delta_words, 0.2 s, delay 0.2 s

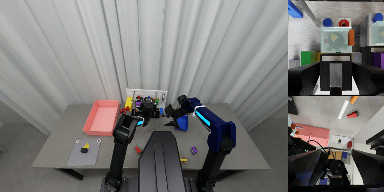R 132 714 455, -73 68 -4, 14 10 -98, 64. L 32 775 654, 12 36 93, -99 2 13, 54. Camera 996, -1 72 70, 100 1 0

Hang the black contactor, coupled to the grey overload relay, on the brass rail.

R right 0 open 1 L left 4 up 2 away 3 tipaway 1 ccw 1 tipleft 1 close 40
